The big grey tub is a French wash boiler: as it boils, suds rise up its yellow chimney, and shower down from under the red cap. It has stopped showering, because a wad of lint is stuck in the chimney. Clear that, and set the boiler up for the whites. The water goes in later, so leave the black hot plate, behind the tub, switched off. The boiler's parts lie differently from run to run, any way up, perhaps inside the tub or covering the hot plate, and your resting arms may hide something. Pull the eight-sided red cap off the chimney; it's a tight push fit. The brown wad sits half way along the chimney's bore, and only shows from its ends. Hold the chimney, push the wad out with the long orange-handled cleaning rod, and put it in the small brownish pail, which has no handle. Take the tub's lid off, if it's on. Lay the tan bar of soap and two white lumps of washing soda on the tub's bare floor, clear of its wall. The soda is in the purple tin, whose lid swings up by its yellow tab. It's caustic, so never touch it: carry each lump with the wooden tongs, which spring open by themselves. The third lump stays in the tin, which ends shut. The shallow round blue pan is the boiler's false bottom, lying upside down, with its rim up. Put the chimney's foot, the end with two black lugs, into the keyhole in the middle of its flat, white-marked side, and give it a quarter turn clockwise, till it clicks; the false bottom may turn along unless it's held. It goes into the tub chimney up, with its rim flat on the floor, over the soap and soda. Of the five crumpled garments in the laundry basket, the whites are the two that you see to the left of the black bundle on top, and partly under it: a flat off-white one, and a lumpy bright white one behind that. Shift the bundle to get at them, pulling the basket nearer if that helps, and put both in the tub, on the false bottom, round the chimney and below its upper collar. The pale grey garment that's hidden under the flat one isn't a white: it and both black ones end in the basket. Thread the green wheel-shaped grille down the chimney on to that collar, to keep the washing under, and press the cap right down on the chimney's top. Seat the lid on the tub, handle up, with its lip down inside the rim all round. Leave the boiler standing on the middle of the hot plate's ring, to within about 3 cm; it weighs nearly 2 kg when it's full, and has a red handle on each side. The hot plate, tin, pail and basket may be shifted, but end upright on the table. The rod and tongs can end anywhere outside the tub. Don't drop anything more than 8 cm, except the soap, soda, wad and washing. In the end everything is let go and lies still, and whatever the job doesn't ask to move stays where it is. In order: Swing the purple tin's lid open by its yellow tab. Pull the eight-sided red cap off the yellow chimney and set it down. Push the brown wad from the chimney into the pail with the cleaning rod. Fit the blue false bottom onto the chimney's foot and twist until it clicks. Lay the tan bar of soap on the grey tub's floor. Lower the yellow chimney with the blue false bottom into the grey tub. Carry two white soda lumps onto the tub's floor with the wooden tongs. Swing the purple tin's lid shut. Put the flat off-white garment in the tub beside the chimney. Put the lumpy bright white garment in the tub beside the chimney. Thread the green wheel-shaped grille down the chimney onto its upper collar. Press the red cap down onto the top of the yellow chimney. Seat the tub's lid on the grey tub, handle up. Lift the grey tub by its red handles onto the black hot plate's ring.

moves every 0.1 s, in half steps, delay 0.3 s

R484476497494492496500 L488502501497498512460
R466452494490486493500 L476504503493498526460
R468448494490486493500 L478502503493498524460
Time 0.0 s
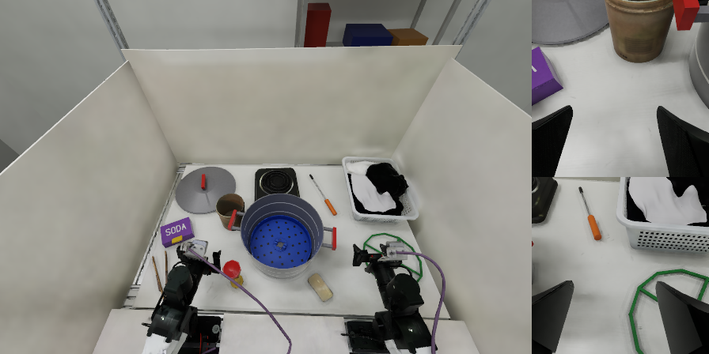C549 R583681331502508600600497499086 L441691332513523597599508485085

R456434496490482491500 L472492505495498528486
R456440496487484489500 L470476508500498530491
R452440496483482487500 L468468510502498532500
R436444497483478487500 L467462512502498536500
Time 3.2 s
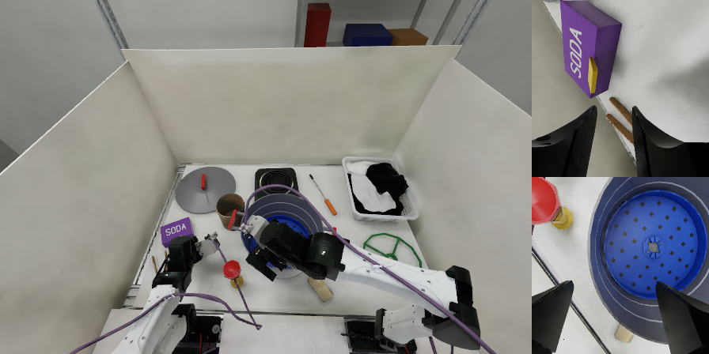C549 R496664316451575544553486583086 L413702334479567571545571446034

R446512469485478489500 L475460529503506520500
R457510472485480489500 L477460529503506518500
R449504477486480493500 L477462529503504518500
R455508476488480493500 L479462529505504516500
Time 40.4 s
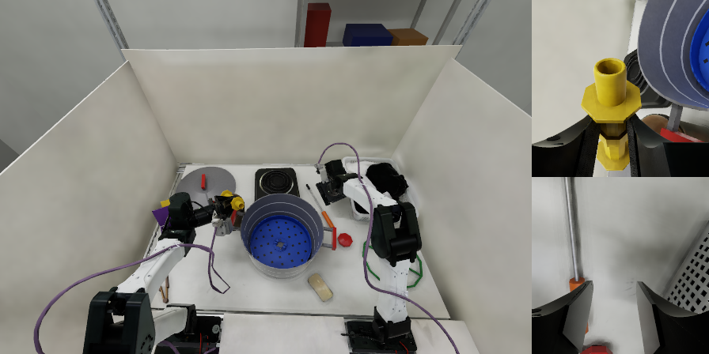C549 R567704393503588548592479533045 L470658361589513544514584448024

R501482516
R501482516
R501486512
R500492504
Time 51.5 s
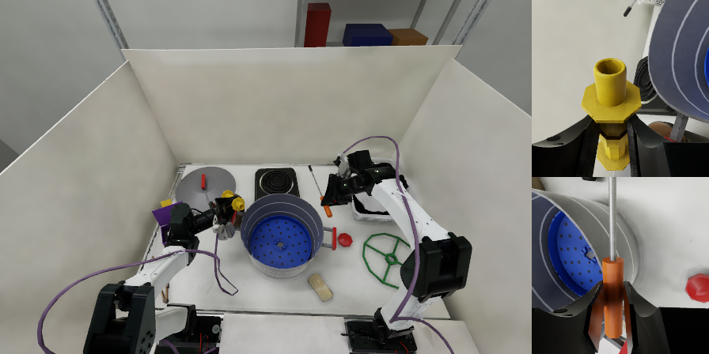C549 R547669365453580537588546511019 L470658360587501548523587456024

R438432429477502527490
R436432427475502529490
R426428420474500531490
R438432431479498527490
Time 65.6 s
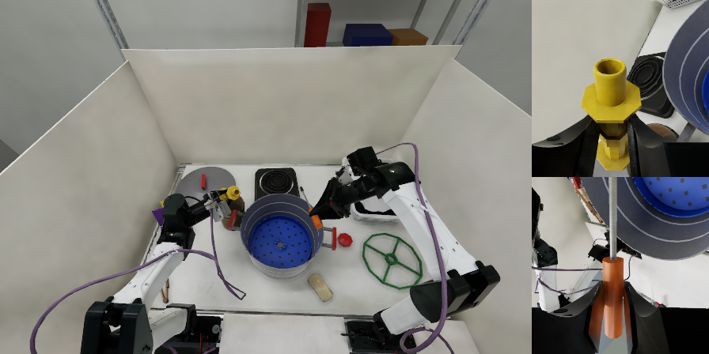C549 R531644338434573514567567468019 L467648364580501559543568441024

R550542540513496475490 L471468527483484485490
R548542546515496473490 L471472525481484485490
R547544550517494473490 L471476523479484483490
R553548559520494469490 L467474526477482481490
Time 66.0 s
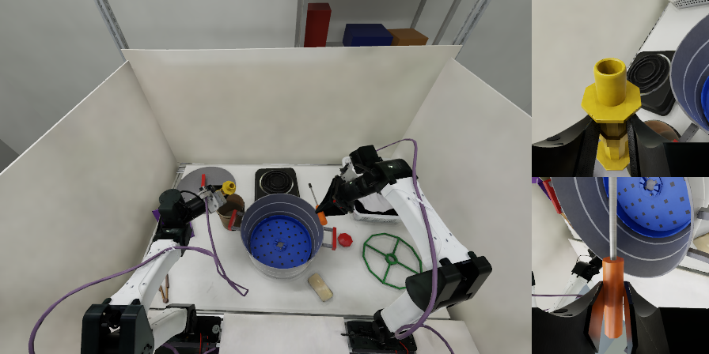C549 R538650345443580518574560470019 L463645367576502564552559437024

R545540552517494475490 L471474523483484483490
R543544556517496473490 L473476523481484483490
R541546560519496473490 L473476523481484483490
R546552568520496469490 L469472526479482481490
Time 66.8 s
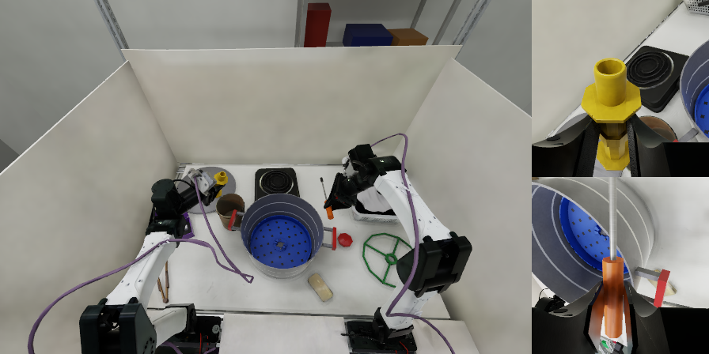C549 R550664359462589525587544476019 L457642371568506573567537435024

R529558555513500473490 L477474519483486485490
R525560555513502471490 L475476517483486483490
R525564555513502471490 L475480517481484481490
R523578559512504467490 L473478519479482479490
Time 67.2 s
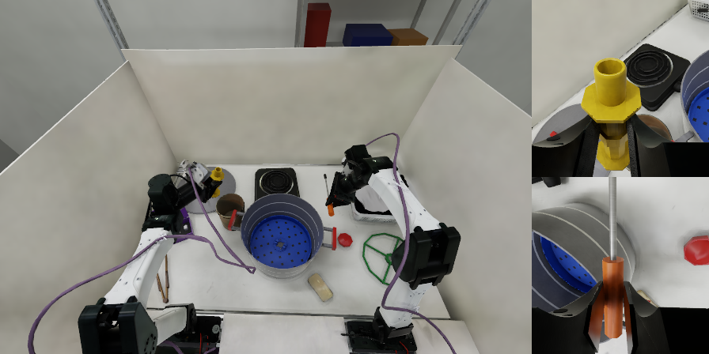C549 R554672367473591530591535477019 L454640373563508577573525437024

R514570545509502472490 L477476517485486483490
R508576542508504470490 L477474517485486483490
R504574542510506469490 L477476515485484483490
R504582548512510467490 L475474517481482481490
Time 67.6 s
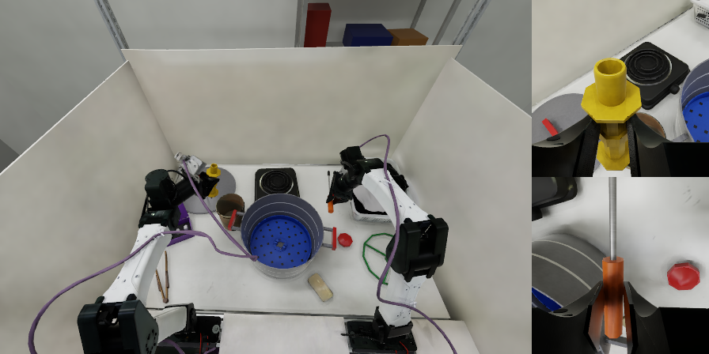C549 R558681376484592535594525476019 L451639375559512580579512440024

R506570540509510474490 L479474515487486485490
R504574536509514474490 L477474515485484483490
R502576536513516471490 L475478515481482481490
R500576534515516471490 L475476517481482479490
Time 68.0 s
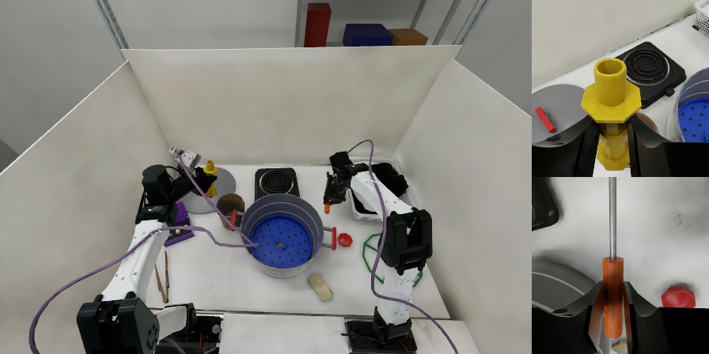C549 R558691382496593538596514475019 L449638376555515582583501445024

R497582526513514475490 L471474520477478475490
R499580520511514477490 L469476518473476471490
R505566516509512484490 L469476518468474470490
R507556512509510488490 L469476518466472468490
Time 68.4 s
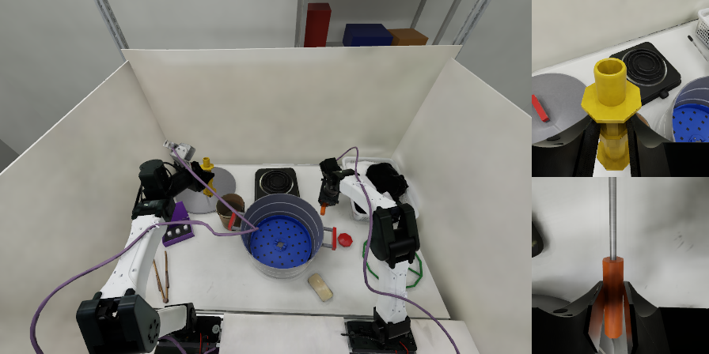C549 R557702386508591540595505471019 L446637378550519584587488451024

R506544506507506490490 L471480516464470466490
R504538502508504492490 L471482514464470466490
R502526502506504492490 L471486512462470466490
R502520500504502494490 L471486512462470466490
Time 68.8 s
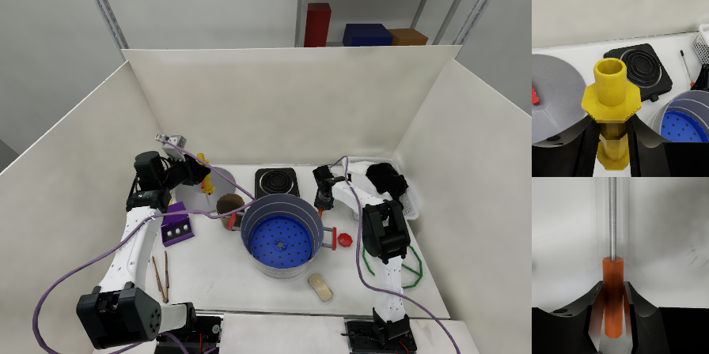C549 R557712388514590542594501467019 L443634380543526586588469465024

R502514498504502494527 L472488509464470466490
R502510496502502494527 L476488507464468466490
R504510494502502492525 L478490507464468466490
R503510490500502492500 L478488507464468466490
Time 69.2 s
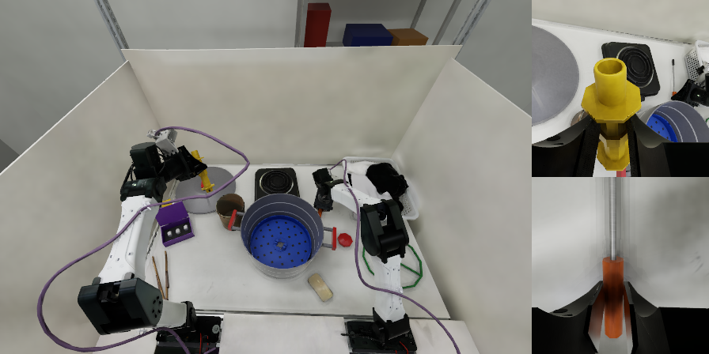C549 R557715389515589543594501466019 L439633382537536586586451484024

R503510490500502494500 L476488507464468466490
R502508492 L476490505464468466490
R502502498 L478492505462468466490
L482492503462468466490
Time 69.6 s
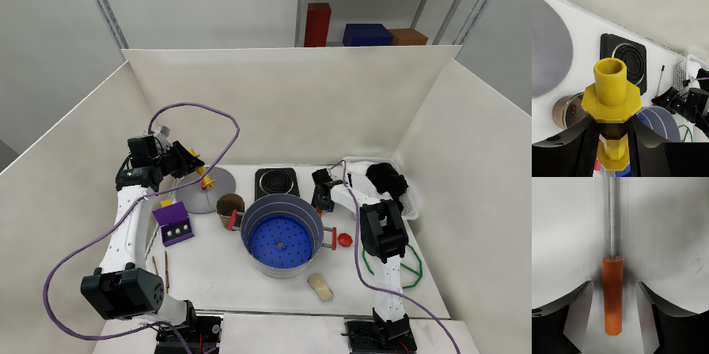C549 R557716389516588544594500466045 L437632383531546583578437506024

L484494503462468468490
L484498501462468468490
L484498499462468466490
L484500499462468466490
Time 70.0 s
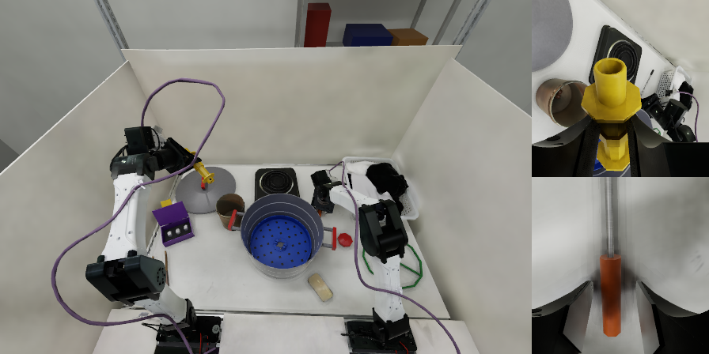C549 R558716389518588544594498465045 L434631385528556578565429528024

L486500497466470468490
L490502495469472472490
L494502492477480479490
L496498494487488487490
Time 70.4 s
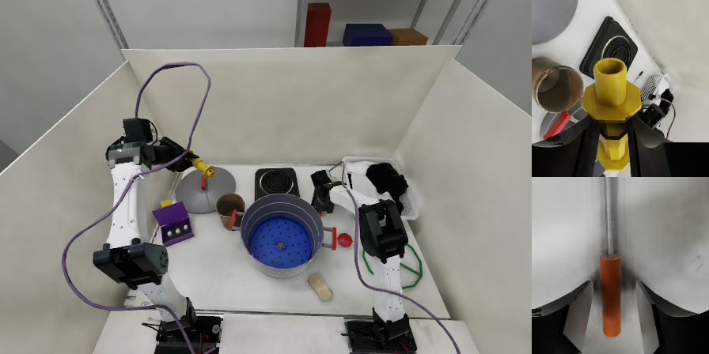C549 R558716389518588544594498465045 L432630386526565571549427549024

L494498496494492492490
L494496498498496496490
L494494502
L492492504
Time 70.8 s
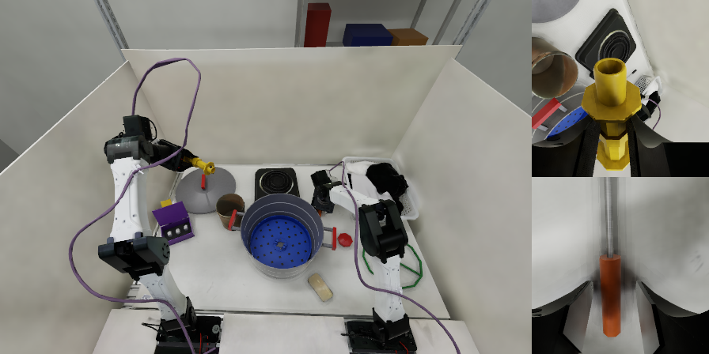C549 R558716389518588544594498465045 L432631385526571566537430561024

L494492504
L496496504
hold
hold
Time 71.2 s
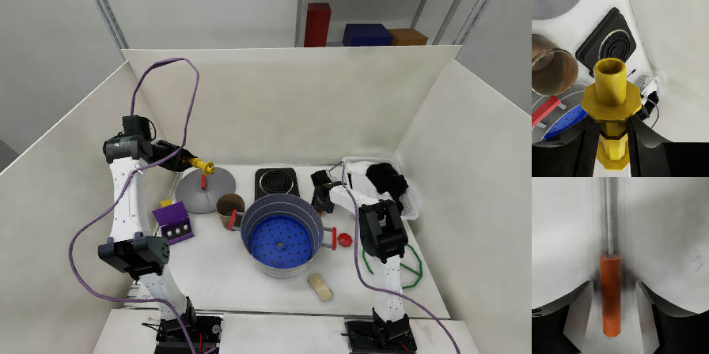C549 R558716389518588544594498465045 L432631385526571565535430562024

hold
R500474498
R500448498
R498416498
R498388500
R484352501508500504523
R476332493512500505523
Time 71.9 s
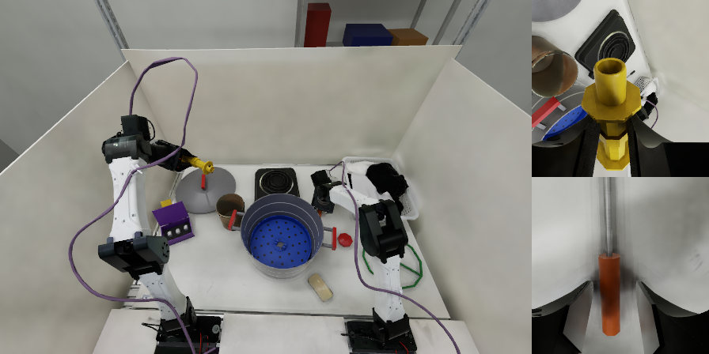C549 R558716388518589543594497465045 L431630385526571566535430562024

R463324474514500505517
R452324460514500507500
R445336441512502505500
R444346429510504503500
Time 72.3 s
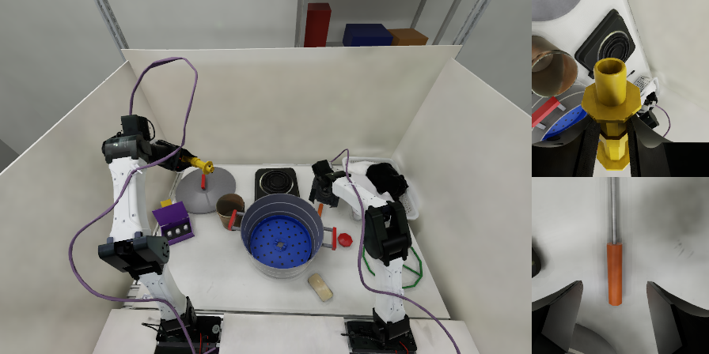C549 R556700389517588545594499465067 L431630385526571566535430562024

R448378425508504502500
R452404422504506500500
R456424424502506500500
R475442447502508498500
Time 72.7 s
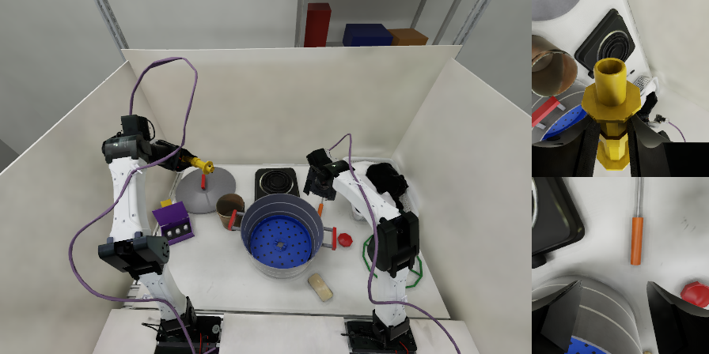C549 R546679383513585551594506467067 L431630385526571566535430562024

R471460449502506498500
R463472448502506496500
R449478441502504496500
R460478452
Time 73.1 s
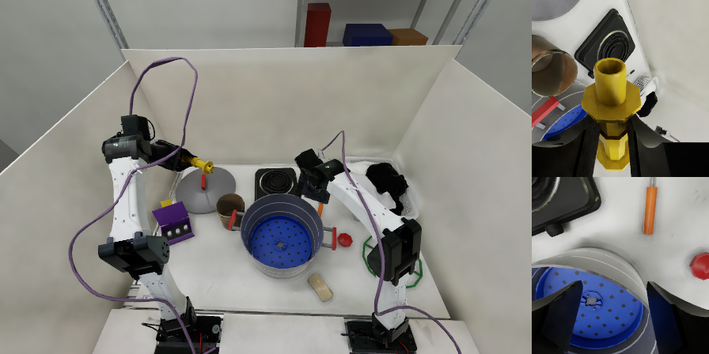C549 R537672373512586550594506467067 L431630385526571566535430562024

R464492458502504496500
R468510464502504494500
R460526460500502492500
R468528464498500492500
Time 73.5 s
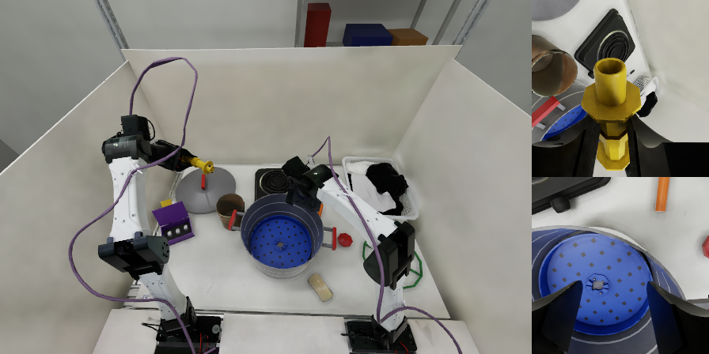C549 R527672365512587548595504468067 L431630385526571566535430562024

R466542466496500492500
R471556471494500492500
R464572468493500490500
R467562476496498492500
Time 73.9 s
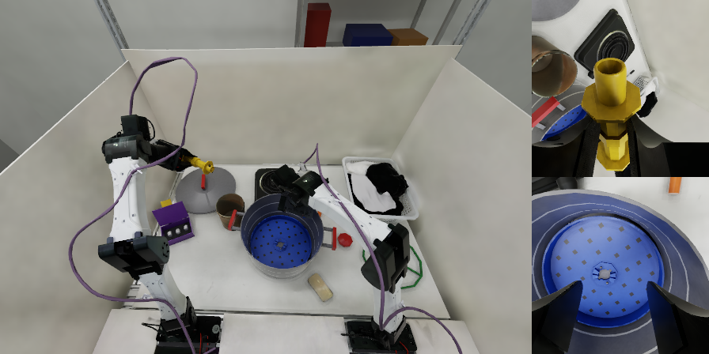C549 R521674359512587548595503469067 L431630385526571566535429562024

R463562474496496494500
R465562476496496498500
R463570472494494498500
R469560478494494498500
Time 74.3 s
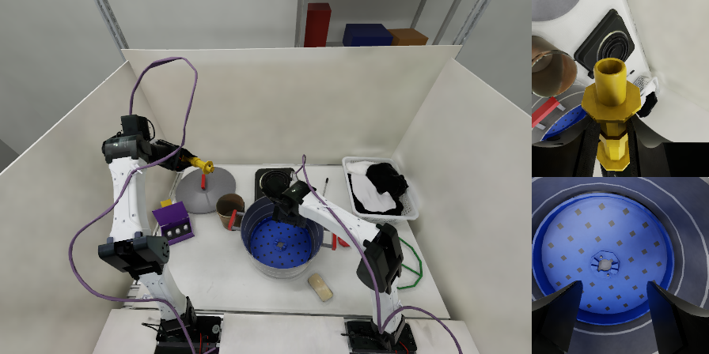C549 R516683353514589544596499471067 L431630385526570566535429562024

R471560479494494502500
R475556483494494504500
R479554483494496504500
R477542485496496504500
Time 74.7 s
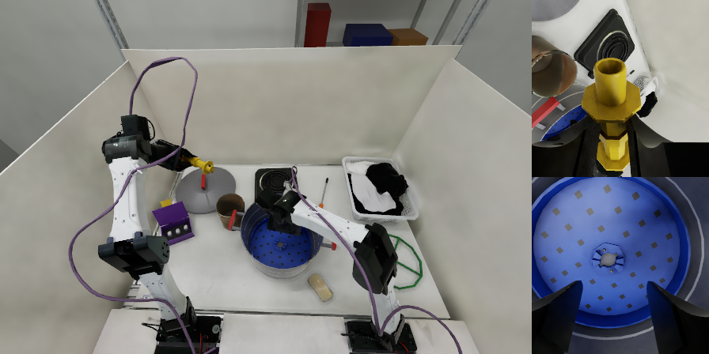C549 R512691349514589542597497474067 L431630385526570566535429562024

R480538491498496504500
R486538493
R490538495
R492534494
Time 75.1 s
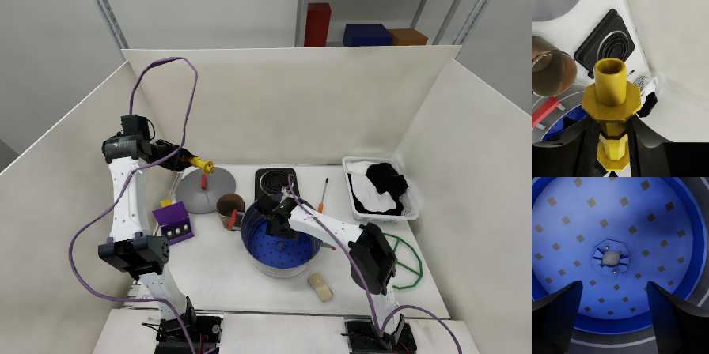C549 R510697347512590541597498476067 L431630385526570566535429562024

R492530496
R494530494
R494530494
R494532492
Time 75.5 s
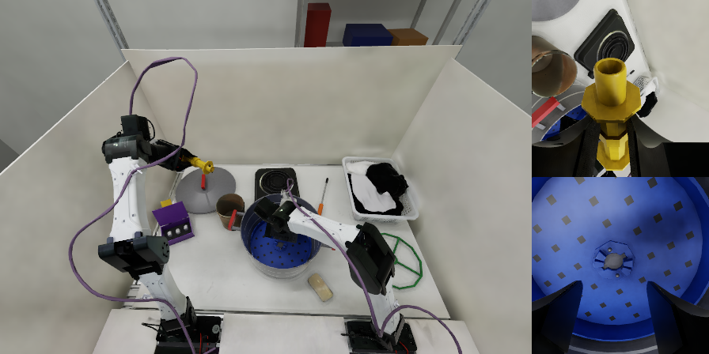C549 R509701347511590542597500476067 L431630385526570566535429562024

R496528492
R496522492
R496516492
R496514492
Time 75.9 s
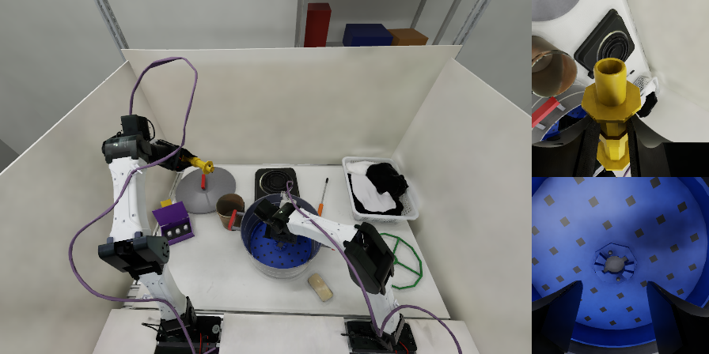C549 R509703348510590542597500476067 L431630385526570566535429562024

R496514492
R496514492
R498510494
hold
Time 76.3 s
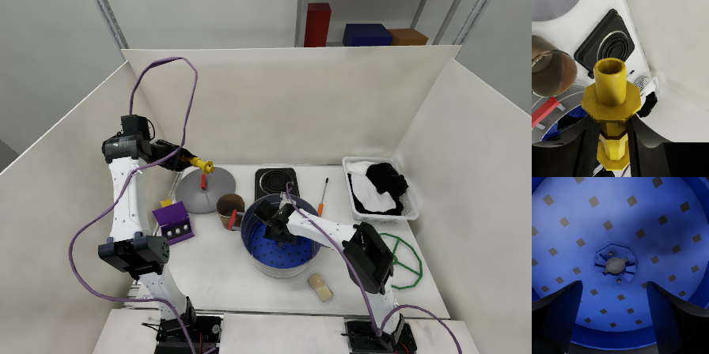C549 R509704347510590542597500477067 L431630385526570566535429562024

hold
hold
hold
hold
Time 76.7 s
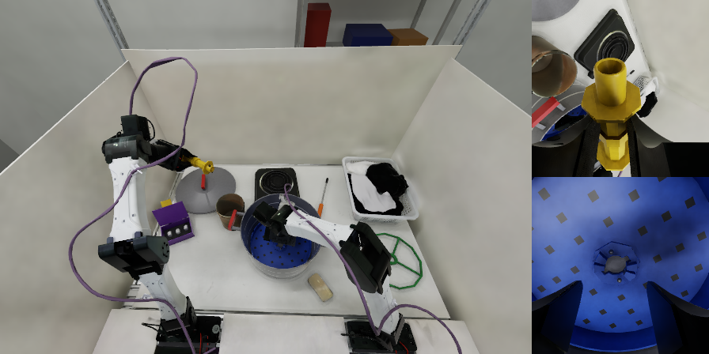C549 R508706346511591540597499477067 L431630385526570566535429562024

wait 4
R500512502498500500495
R500524504498500500495
R500532504
R500536504
R502534504
R500528506
R500520508
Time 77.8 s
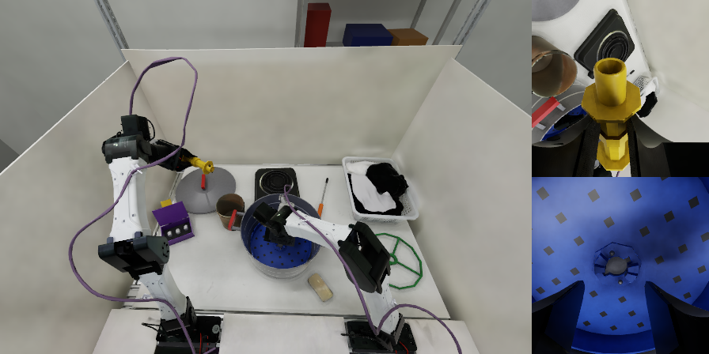C549 R508708346511591540597499477063 L431630385526570566535429562024

R500522508
R500524506
R502526506
R502522506
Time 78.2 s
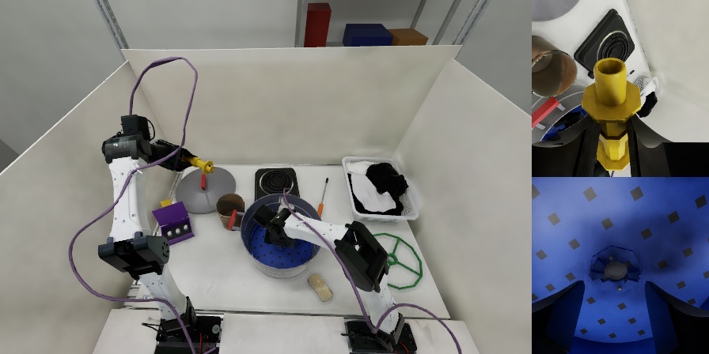C549 R508711346510591540597499477063 L431630385526570566535429562024

R502514506
R502510506
R504508504
R504508504
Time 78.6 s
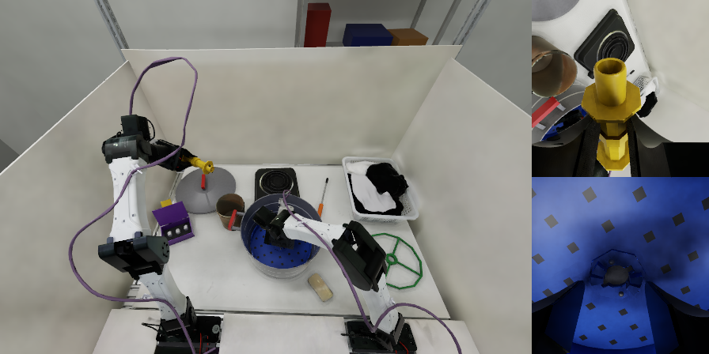C549 R508714346510591540597499477063 L431630385526570566535429562024

R504508504
R504506504
R502504502
R502504500
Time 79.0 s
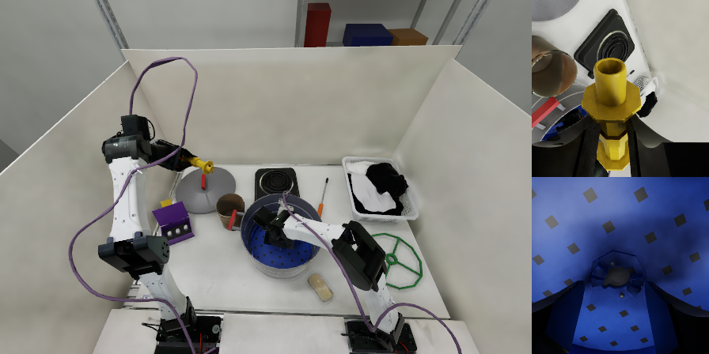C549 R508714346510591540597499477063 L431630385526570566535429562024

hold
hold
hold
R504500502500500500491
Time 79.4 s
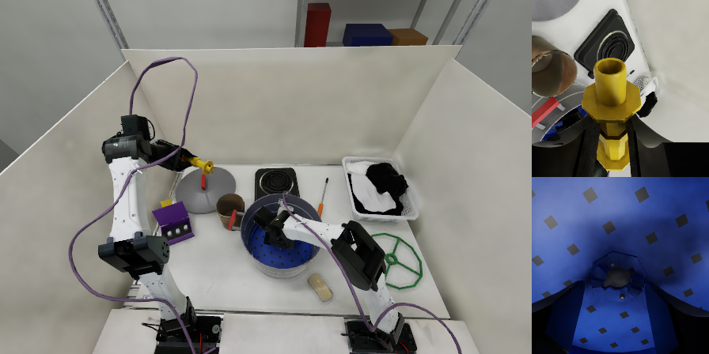C549 R507715346510591540597499477063 L431630385526570566535429562024

R508502504500500500491
R506500504502500500493
R502500504
R502504504
R502508504
R502508504
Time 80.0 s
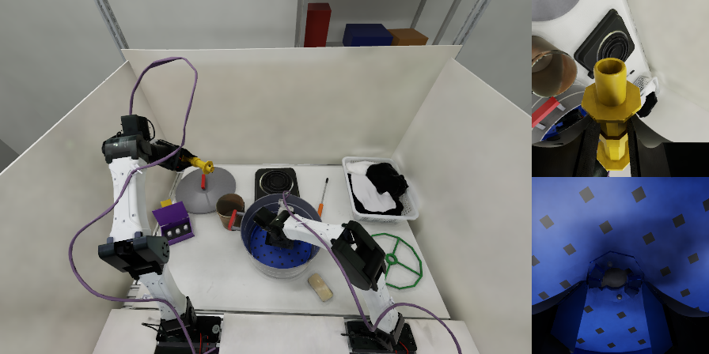C549 R508715346511591539598498478057 L431630385526570566535429562024

R502508504
R502508504
R502508504
R502508506
R502508506
R502508504
R502508504
R502508504
R502508504
R502508504
R502508506
R502508504
R502508504
R502508504
R502508504
R502508504
R502512504
R502514506
R502514504
R502514504
R502514506502502502460
R502514504500502502460
R502514504500502502460
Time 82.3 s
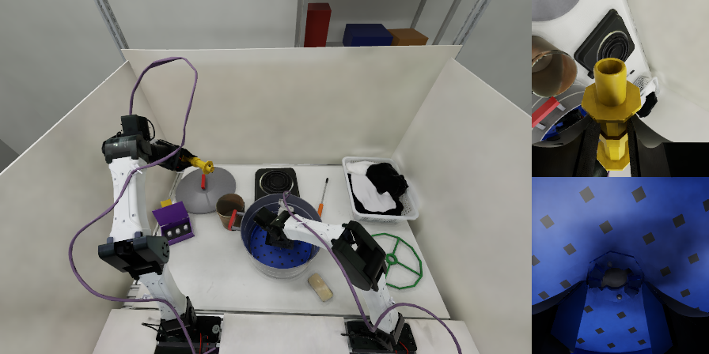C549 R508715346511591540598498478057 L431630385526570566535429562024

R502514504
R502514504
R502514504
R502514504
R502514504
R502514504
R502514504
R502514504
R502514504
R502514504
R502514504
R502514504
R502514504
R502514504
R502514504
R502506504
R502500506
R502500504500502502514
R502500504500502502505
R502500504500502502505
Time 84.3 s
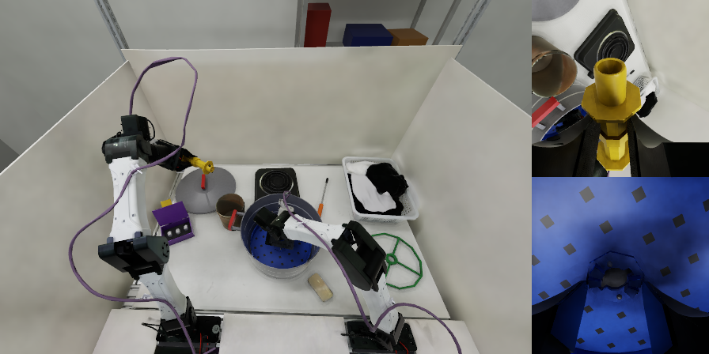C549 R508715346510591540598498478057 L431630385526570566535429562024

R502500504
R502498504
R504498504
R504498504
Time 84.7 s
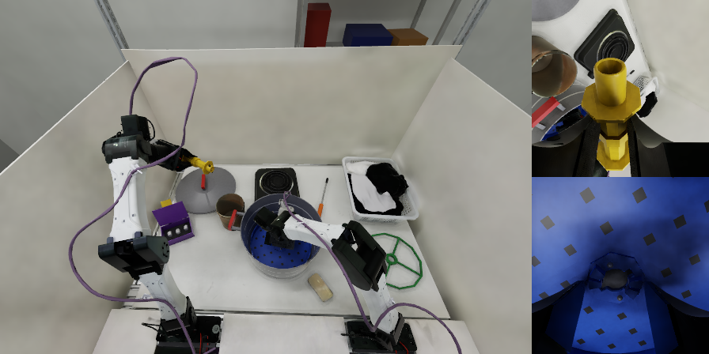C549 R508715346510591540598499478063 L431630385526570566535429562024

R502494504
R502488504
R502488502
R502488504
R504488504
R502488504
R502488504
R502488504
R504488504
R502488502
R502488502
R500488500
R498490500
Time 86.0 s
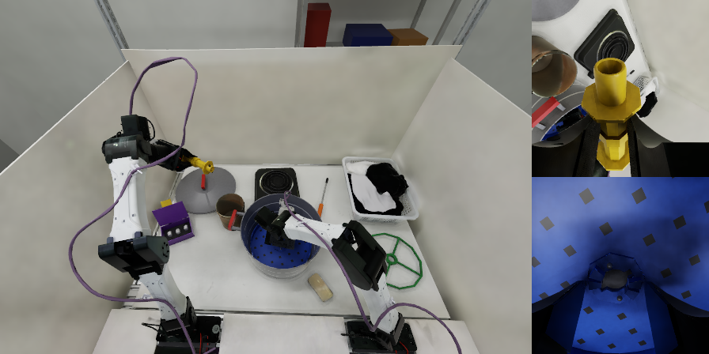C549 R508715347510592539597499477063 L431630385526570566535429562024

R496490502
R496490502
R496490502
R496492502
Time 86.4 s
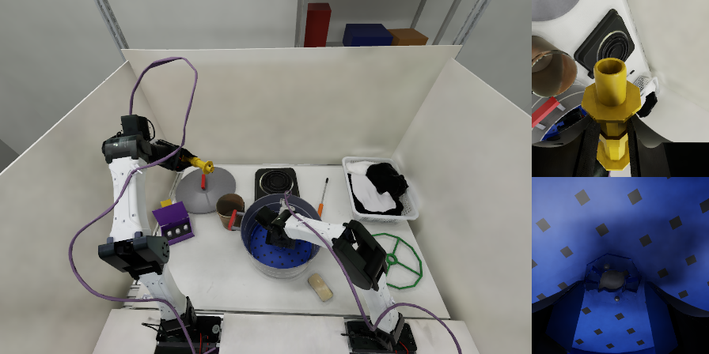C549 R509715347510592538597499477063 L431630385526570566535429562024

R496494504
R498494504
R498494504
R498494504
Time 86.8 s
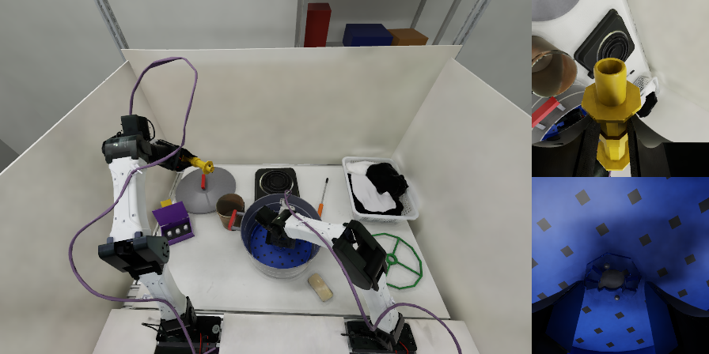C549 R509715347511592538597498477063 L431630385526570566535429562024

R498494504
R498494504
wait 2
R498502500
R498502500
R496502500
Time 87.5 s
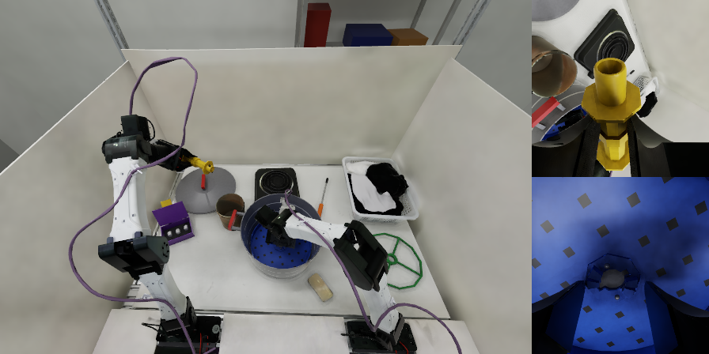C549 R509714347511591540597499477063 L431630385526570566535429562024

R496502498
R496502498
hold
hold
hold
R498504500500500500489
R498502500500500500489
R498504500500500500492
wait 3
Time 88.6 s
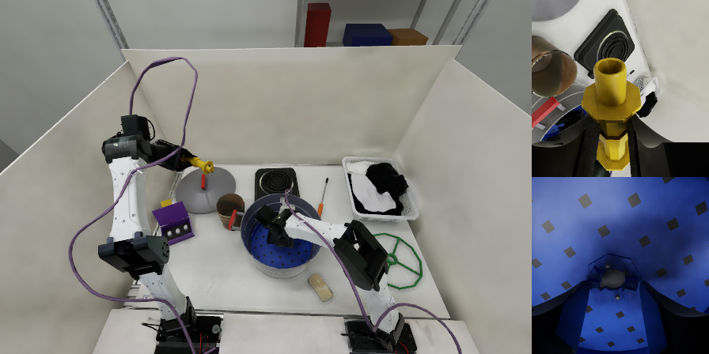C549 R509713347511591540597499477052 L431630385526570566535429562024

R500506500
R500508498
R500512498
R500514498
R500514498
R500514498
R500514498500500500460
R500514498500500500460
R500514498500500500460
R500514498500500500460
R500514498500500500460
